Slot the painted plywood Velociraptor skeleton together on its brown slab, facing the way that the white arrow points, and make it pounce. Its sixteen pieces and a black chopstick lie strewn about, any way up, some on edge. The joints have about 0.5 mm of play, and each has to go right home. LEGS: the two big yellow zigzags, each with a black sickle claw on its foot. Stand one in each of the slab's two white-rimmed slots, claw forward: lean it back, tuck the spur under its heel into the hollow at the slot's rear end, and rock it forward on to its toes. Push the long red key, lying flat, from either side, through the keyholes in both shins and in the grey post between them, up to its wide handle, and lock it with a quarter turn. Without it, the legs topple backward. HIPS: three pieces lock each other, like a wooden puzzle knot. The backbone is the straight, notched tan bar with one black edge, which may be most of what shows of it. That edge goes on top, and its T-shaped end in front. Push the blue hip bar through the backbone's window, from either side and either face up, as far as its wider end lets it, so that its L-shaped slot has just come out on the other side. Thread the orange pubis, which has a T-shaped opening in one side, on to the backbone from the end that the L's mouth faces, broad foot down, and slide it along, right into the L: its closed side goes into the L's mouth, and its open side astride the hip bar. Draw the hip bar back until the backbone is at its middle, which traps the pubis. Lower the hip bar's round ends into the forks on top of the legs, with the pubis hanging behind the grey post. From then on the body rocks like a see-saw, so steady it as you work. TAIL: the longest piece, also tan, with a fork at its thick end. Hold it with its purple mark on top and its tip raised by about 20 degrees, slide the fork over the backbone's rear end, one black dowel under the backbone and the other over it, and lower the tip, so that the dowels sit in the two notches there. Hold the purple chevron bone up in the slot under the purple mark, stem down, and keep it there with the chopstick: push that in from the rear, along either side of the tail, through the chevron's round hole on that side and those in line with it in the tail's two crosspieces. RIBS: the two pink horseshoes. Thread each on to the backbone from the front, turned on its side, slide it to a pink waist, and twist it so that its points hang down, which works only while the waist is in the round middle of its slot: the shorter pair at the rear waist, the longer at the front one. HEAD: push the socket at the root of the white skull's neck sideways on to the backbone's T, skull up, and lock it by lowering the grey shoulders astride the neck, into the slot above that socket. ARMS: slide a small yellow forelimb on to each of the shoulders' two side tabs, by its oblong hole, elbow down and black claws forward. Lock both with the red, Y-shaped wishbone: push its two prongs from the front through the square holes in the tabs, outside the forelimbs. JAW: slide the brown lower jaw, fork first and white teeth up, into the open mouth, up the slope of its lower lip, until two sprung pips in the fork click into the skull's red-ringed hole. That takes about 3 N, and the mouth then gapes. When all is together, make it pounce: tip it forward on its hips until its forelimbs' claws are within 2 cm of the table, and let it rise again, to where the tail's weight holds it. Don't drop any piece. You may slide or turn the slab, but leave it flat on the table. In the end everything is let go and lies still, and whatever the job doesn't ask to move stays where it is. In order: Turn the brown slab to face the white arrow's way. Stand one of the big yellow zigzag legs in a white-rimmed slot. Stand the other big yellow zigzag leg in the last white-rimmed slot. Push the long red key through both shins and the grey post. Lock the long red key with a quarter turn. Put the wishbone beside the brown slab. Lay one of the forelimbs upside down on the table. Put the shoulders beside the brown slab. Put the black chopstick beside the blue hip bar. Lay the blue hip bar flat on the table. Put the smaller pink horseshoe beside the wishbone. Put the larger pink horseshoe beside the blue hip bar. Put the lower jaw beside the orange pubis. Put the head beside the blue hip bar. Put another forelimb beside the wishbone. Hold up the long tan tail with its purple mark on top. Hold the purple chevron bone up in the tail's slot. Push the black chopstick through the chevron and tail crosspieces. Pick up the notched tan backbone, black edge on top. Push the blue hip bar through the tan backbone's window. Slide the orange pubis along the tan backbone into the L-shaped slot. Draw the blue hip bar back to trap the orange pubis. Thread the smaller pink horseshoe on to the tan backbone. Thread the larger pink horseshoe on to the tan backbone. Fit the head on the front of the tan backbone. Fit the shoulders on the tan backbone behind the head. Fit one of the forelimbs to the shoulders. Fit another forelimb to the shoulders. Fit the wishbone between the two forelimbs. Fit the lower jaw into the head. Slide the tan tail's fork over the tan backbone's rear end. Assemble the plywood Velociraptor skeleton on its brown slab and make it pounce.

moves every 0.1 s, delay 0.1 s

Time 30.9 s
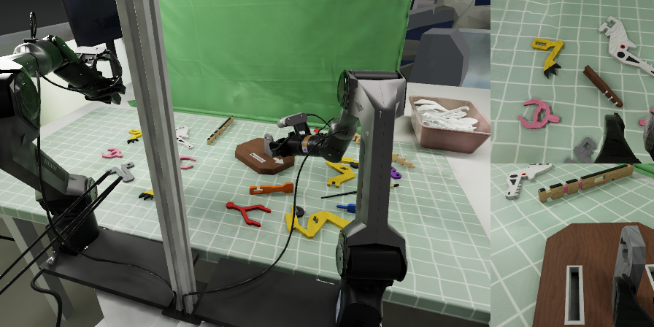C533 R522619463443539572579502562022 L411579455516568572598499479022

R483456507504510503530
R476439504505512506517
R471434498505512508500
R477442493501514510500
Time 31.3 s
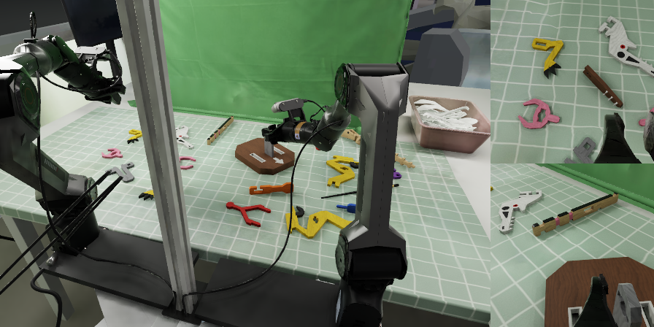C533 R518604465450533580585501553051 L411579455516568572598499479022

R484450490497516511500
R500472494491517510500
R512491498487518508500
R523508502484518506500
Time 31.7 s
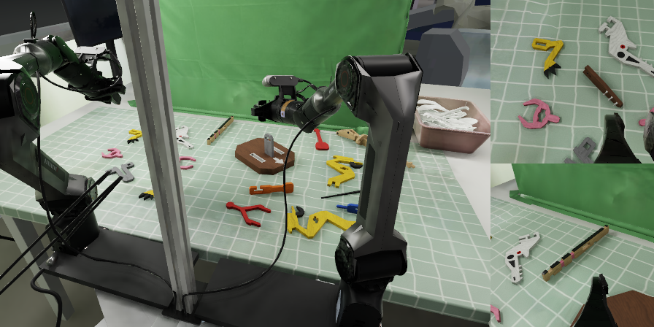C533 R514589463462531587592512537051 L411579455516568572598499479022

R526513503483517505500
R527516503484516505500
R530518503484517505500
R533519502484517504500
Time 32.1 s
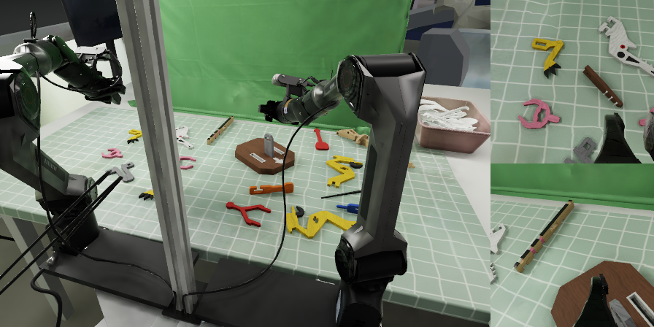C533 R523594463477546586596522514051 L411579455516568572598499479022

R535522501484518503500
R536526499483518503500
R537528498483519502500
R537527495484519502500
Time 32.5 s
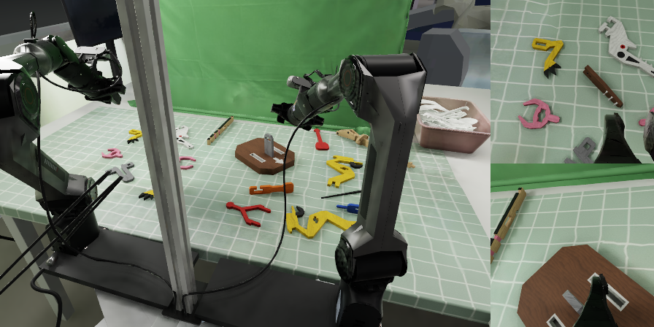C533 R535601462491560579596528489051 L411579455516568572598499479022

R537526494485519501500
R536525491485518501500
R534524489484518502500
R533523486484518502500
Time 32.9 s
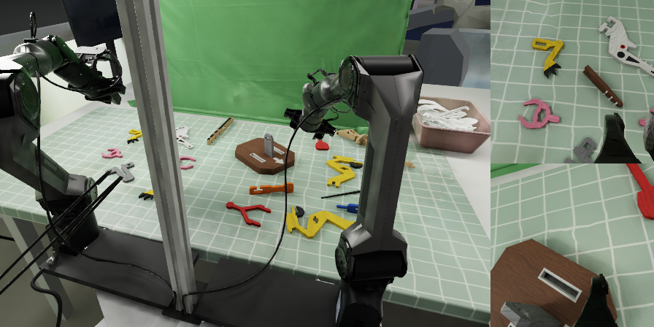C533 R547608459506573568589526464051 L411579455516568572598499479022

R531523484484519503500
R529522481484519503500
R528521480484519503500
R526519478484519503500
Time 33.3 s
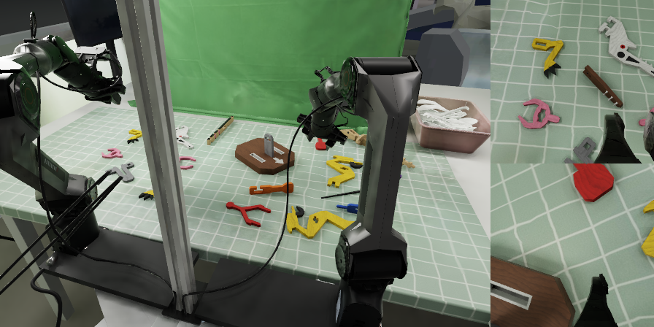C533 R557614453516584552578521442051 L411579455516568572598499479022

R524518477484518503500
R516514483488513502500
R513512484489512502500
R511510485490511502500
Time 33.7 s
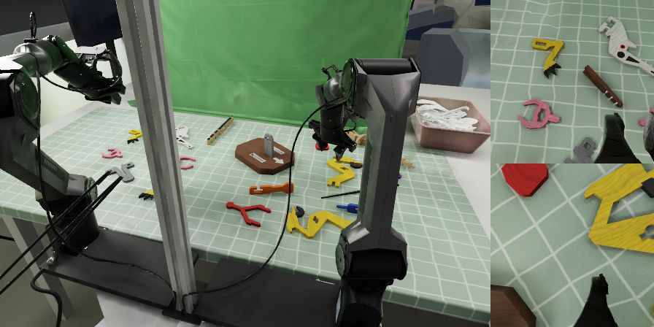C533 R564618446521591536565514425051 L411579455516568572598499479022

R512510485490511502500
R509508489493508501500
R507508490493506501500
R506507491494506501500
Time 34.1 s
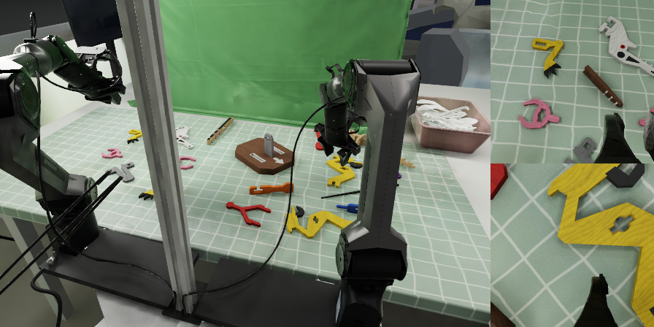C533 R566620442522594526556509418051 L411579455516568572598499479022

R506506491494506501500
R506506491494506500500
R505506491494505500500
R505506491494505500500
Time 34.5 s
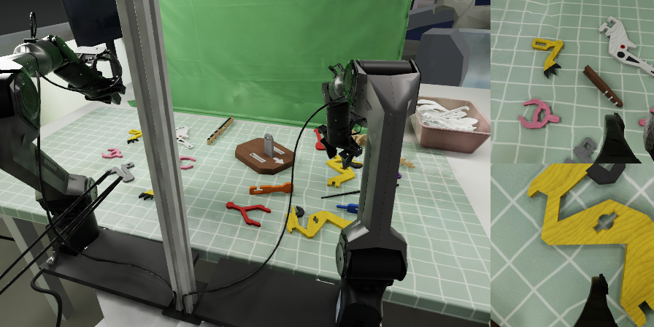C533 R568621439522595520551506414051 L411579455516568572598499479022

R505506493495505500500
R504505495496503500500
R503504498497502500500
R502504499
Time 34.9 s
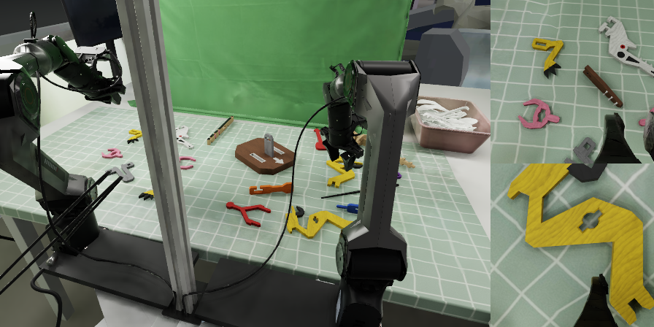C533 R569621437523596515547503412051 L411579455516568572598499479022

R501504500
R501504500
R501503500
R501503499
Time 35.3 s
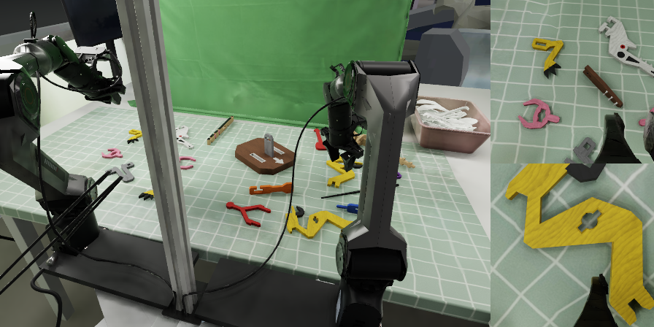C533 R569622437522596514546502411051 L411579455516568572598499479022

hold
hold
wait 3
R503509500
R505517501
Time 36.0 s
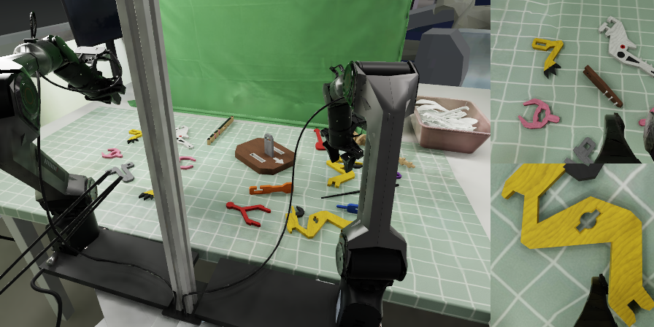C533 R569623437523597513546501411051 L411579455516568572598499479022

R505517500
R505518500
R504516500
R504516501
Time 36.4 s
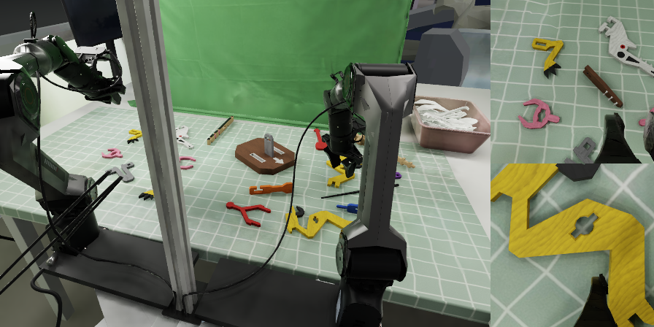C533 R570627436523597512546500411051 L411579455516568572598499479022

R504514501
R503511500
R502510500
R501510500
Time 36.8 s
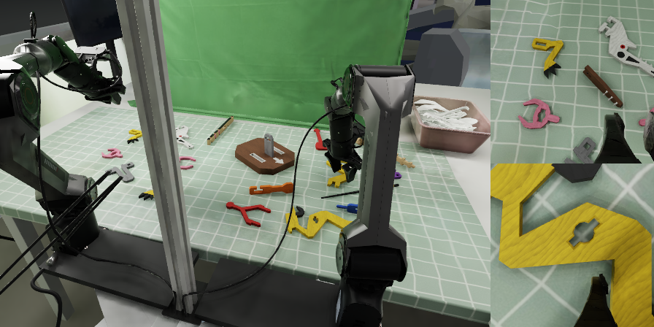C533 R572631437523597512546500411051 L411579455516568572598499479022

R501511500
R501511500
R501508500
R501505500
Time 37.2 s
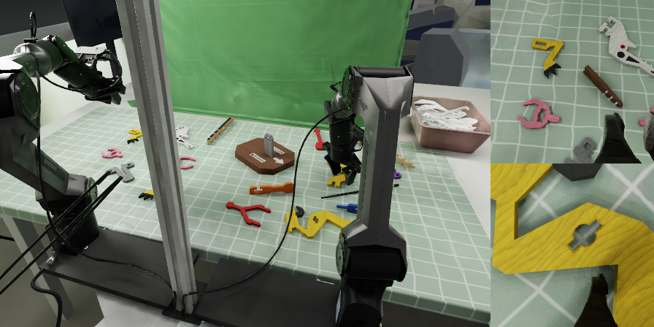C533 R572634437523597512546500411051 L411579455516568572598499479022

R500503500
R500503499
R500502499
hold
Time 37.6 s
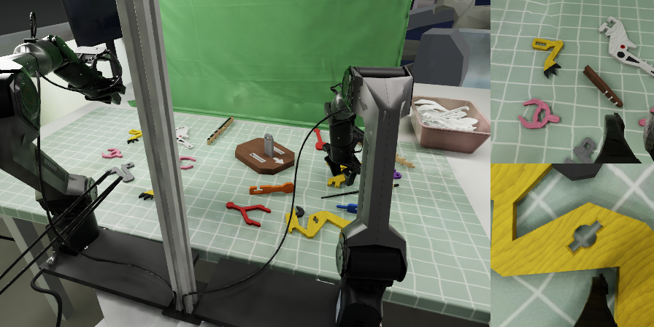C533 R572634437523597513546501411051 L411579455516568572598499479022

hold
hold
R500501500500500500460
R500501500500500500460
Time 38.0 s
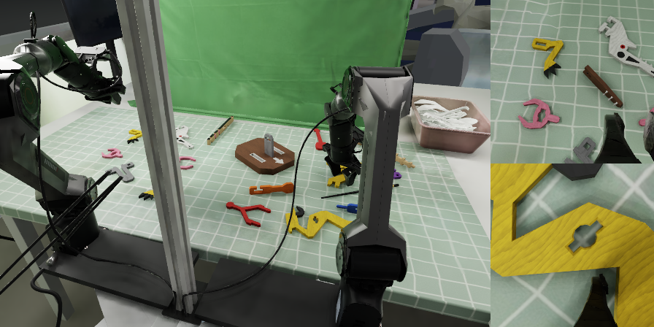C533 R572634437523596513546501411045 L411579455516568572598499479022

R499501500500500500463
R499501500499500500475
R499501500499500500475
R499501500499500500475
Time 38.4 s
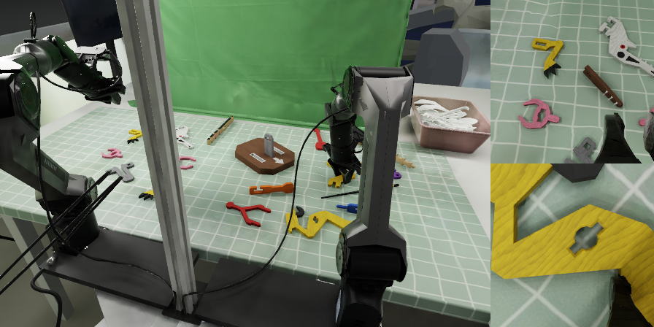C533 R572634437523596513546501411027 L411579455516568572598499479022

hold
hold
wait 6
R500489499 L514494503503502496500
R499479499 L528488506505505491500
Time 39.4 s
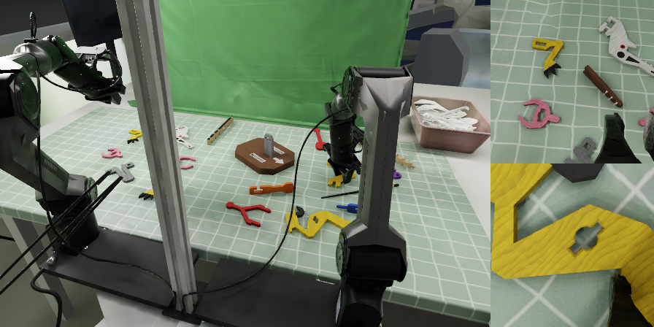C533 R572634437523596513546501411027 L411579455517568572598498479022

R499474499 L532485507505506489500
R490468508504496500490 L533481507506506487500
R480463518509492501490 L534479507506506487500
R473461523512490501490 L534478507506507487500
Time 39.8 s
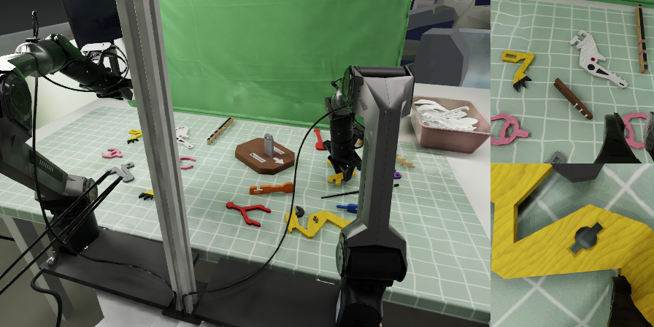C533 R571631437523597511547499412027 L421575455529562573595488473022

R470461524513489501490 L534477505505507488500
R468461524514489501490 L534478504505507488500
R467460525514489502490 L534479504504506487500
R476467520512492502490 L523485504503504490500
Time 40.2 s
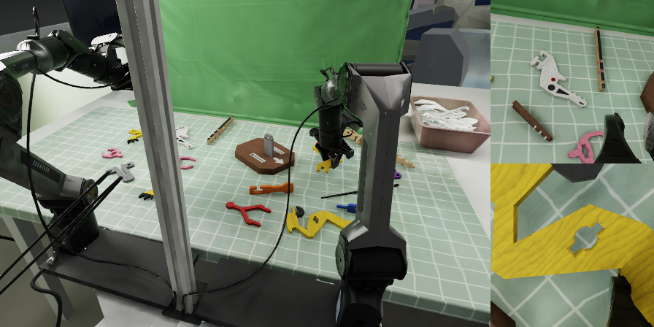C533 R561623443520596521556507418027 L432569456543554573590477464022

R476465519513492502490 L523484503502504490500
R472463518514491502490 L525482501502505489500
R467459520515489502490 L530479500503506488500
R474464518513491501490 L522484501502504491500
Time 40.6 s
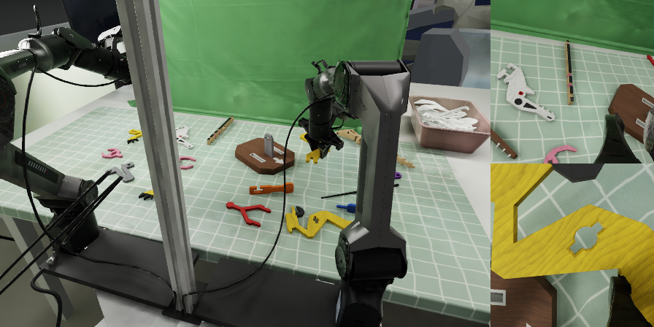C533 R553617447516594531563515424027 L440563455553546571585468458022

R474463516513491502490 L522484501502504491500
R471461515513491502490 L524482499501505490500
R467456515515490503490 L528479498501506487500
R474461513513492502490 L521484499501504490500
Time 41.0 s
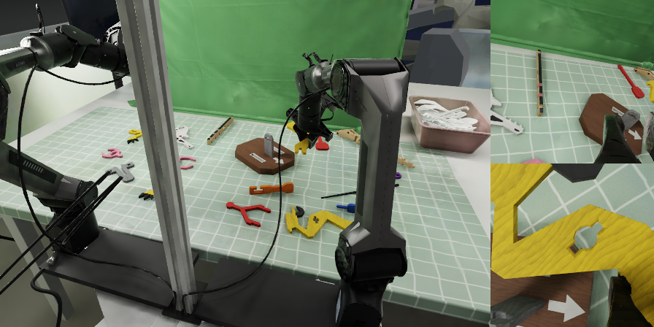C533 R544611451511591540570521432027 L448558454561539569578459453022

R473460511513492503490 L521483498500504490500
R470458510513491503490 L522481496500505490500
R466454510515490504490 L526478494500506488500
R473460509513492503490 L520484497500504490500
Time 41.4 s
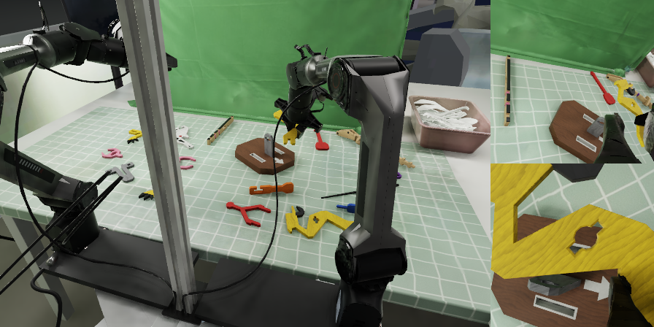C533 R535604453505588548575528440027 L455553452569532565571451449022

R473459507513492503490 L519484496499504490500
R470456506513491503490 L520482495498505489500
R466452505515490504490 L524479492498506488500
R473458505513492504490 L519484495499505490500
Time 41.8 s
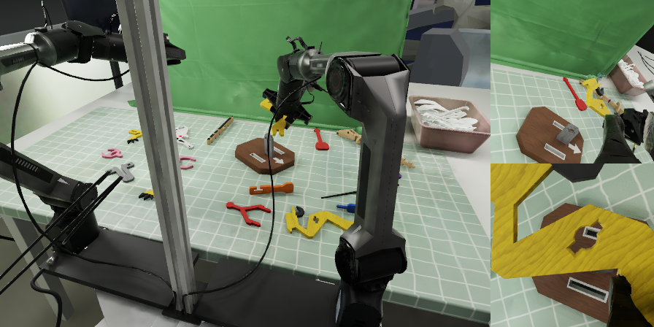C533 R526597455499584555579534449027 L461548449576524560561443446022

R473457503513492504490 L517485495499504491500
R471455501513491504490 L516485495498504491500
R467450499515490505490 L518483493498505490500
R474456500513492504490 L513487495498503493500
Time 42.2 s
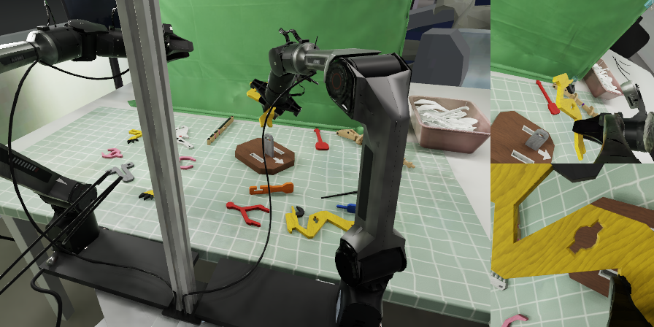C533 R517590455492579561582540459027 L467543446581517556552436443022

R475455498513492505490 L508492499499502496500
R473453496514491505490 L504496502
R469448494515490506490 L503498502
R475454496513492505490 L502499502
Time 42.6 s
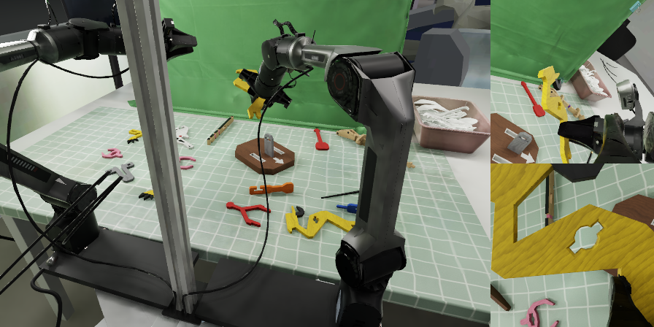C533 R508582454484574566584545469027 L469540445583514554548434443022

R476453495513492505490 L502499502
R474452492513492505490 L502499502
R472449490514491506490
R477453492513493506490
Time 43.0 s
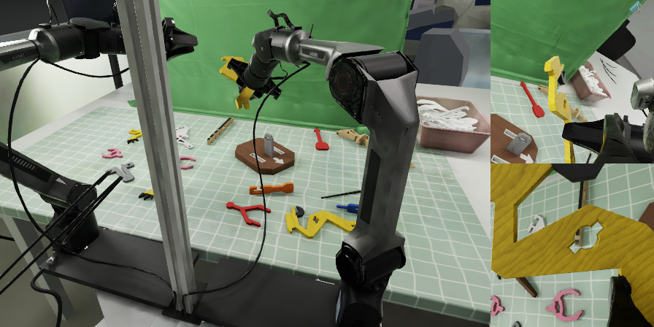C533 R500574452476568569584550480027 L469540446583514554548433443022

R482456492512494506490
R485459492511494505490
R486460492511495505490
R488461493511495505490
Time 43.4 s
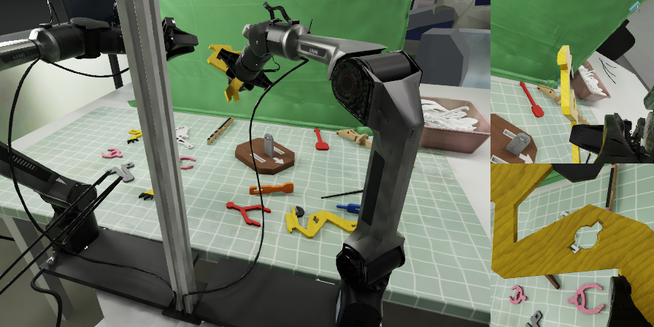C533 R494568450470563572583554488027 L470540446583514553548433443022

R490464493510496505490
R493466494509497504490
R494467495509497504490
R494468495508497504490
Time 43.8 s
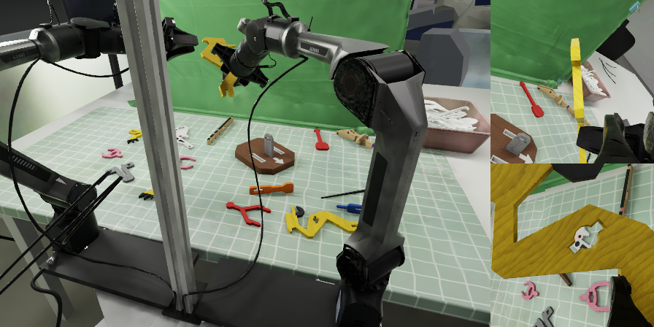C533 R490564449466560573583556493027 L470540446583514553548433443022

R495468495508497504490
R494468495508497504490
R496470495508498504490
R498473496508498503490
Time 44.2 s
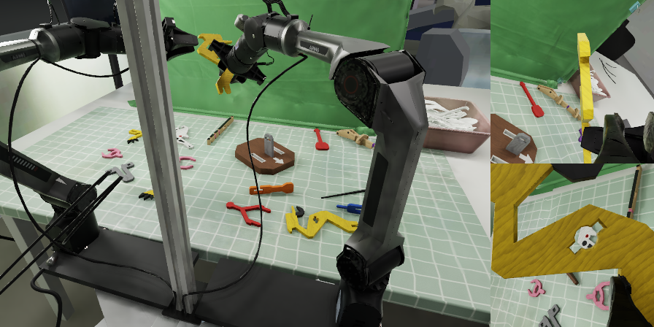C533 R488562448464558573582556496027 L470540446583514553548433443022

R500474497507499503490
R501475498507499503490
R501476498506499503490
R501476498506499503490
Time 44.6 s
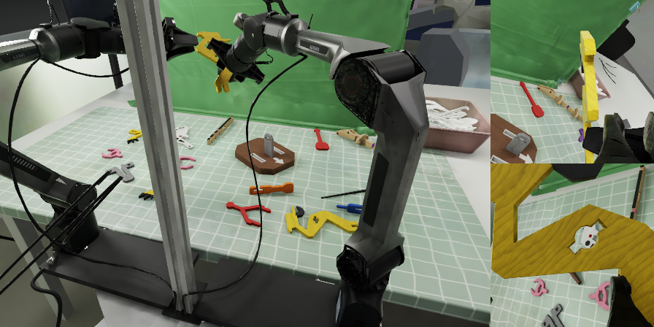C533 R488561447463557573582557497027 L470540446583514553548433443022

R501480498506499502490
R500487499504499502490
R500494500
hold
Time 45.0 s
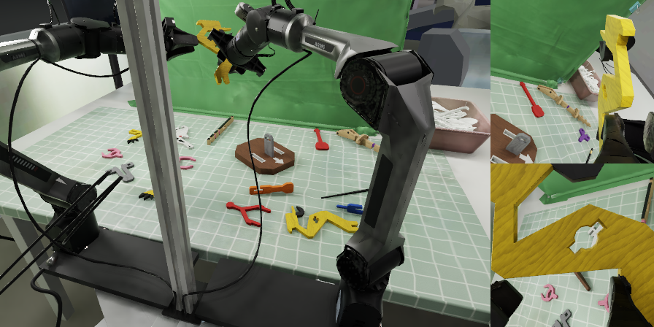C533 R488555447461552576581559501027 L470540446583514553548433443022

hold
hold
hold
L507501505500499499500
L513502509
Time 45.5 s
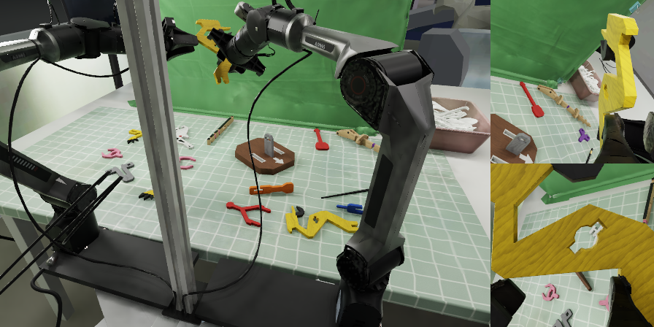C533 R487555447461552576581559501027 L470540446583514553547433443022

L513502510
L511501510
L509500508
L506500505
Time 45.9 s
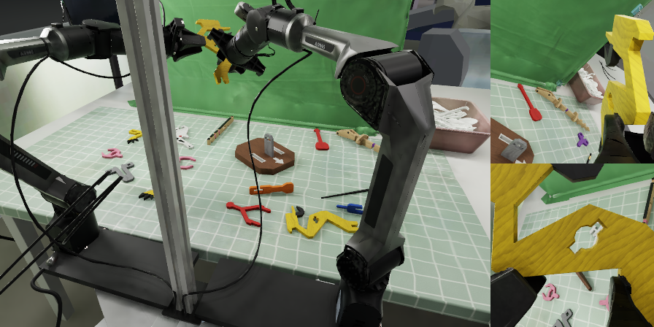C533 R487555447461552576581559501027 L474541449583513554547432444022

L506500504
L506500504
L506500504
L506501504
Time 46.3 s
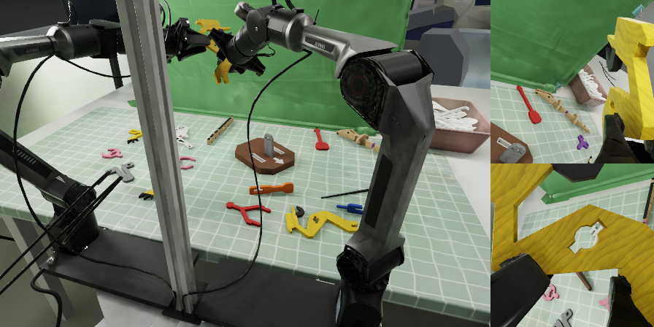C533 R487555447461552576581559501027 L476541450583513554547432444022

L506501504
L506501504
L504500503
L502500501
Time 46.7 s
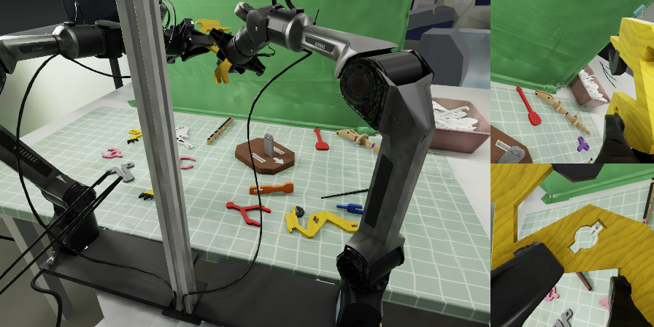C533 R487555447461552576581559501027 L478542452583513554547432444022

hold
hold
hold
L500500500501500501478
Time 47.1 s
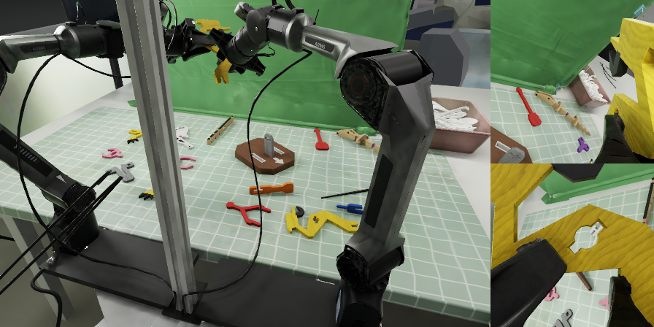C533 R487555447461552576581559501027 L479542452583513554547432444022

L500500500501500500478
L500499500501500500491
L500500500501500500492
L500500500500500500492
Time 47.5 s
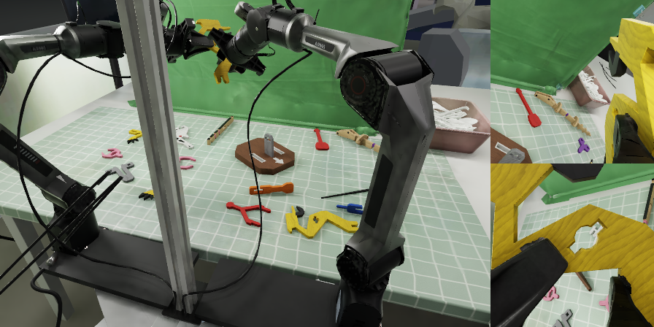C533 R487555447461552576581559501027 L479541452583513554547432444008

L500500500500500501492
hold
hold
hold
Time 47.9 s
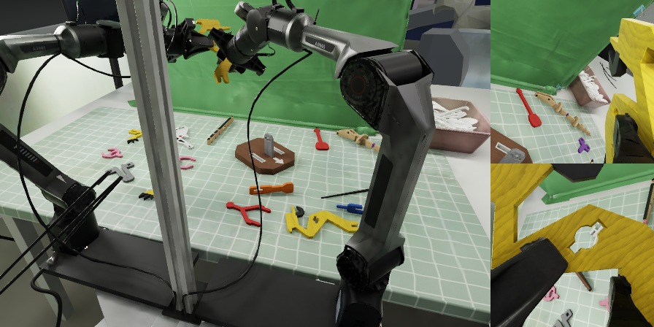C533 R487554447461552576581559501027 L479541452583513554547432444008

hold
R500501500500501500514
R500501500500501500513
R501501500500501500511
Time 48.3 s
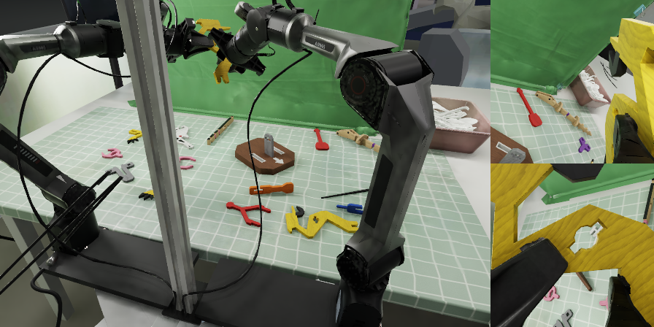C533 R487554447461552576580560501033 L479541452583513554548433444008

hold
hold
hold
R504495492
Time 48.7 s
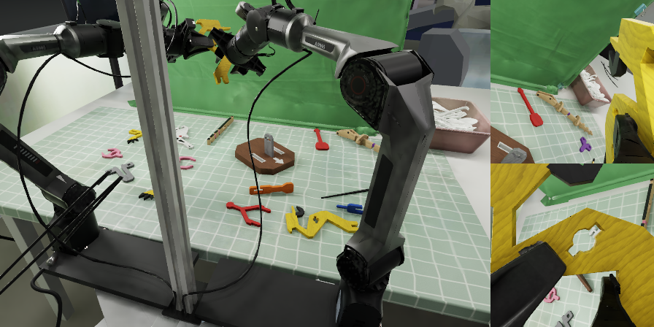C533 R488555447461552576580560500038 L479541452583514554548433443008

R507489485500499500500
R511484479
R513483476
R508490483
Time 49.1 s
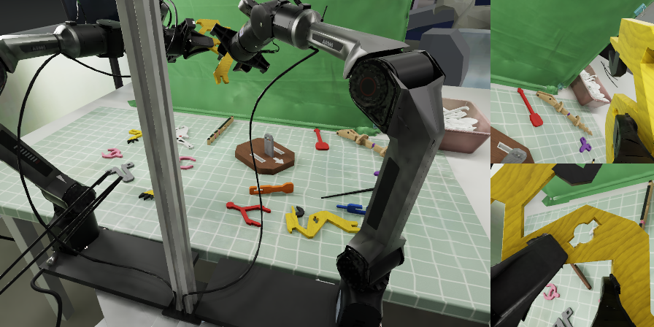C533 R490551443461551577580559501038 L479541452583513554548433443008

R504496490
R501501495
R500502497
R500501497
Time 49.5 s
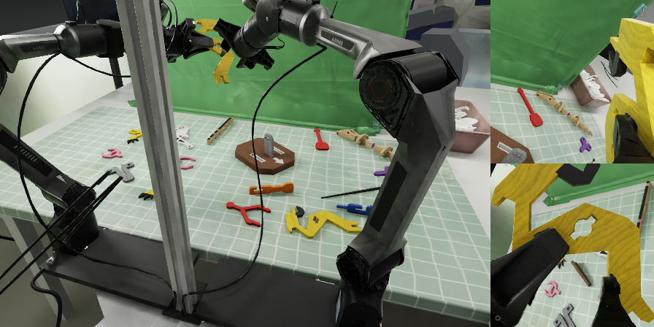C533 R491549440461551577580559501038 L479541452583513554548433443008

R500500497
R500500498
hold
hold
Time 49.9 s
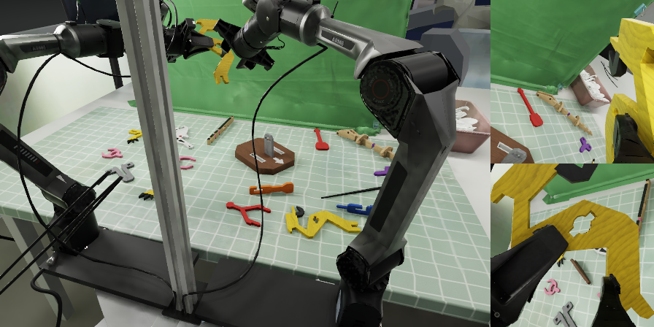C533 R491549440461552576580559501038 L479541452583513554548433443008

hold
hold
R506495495501501499485 L490499512497495497492
R513490489502501498485 L480498524493490495492
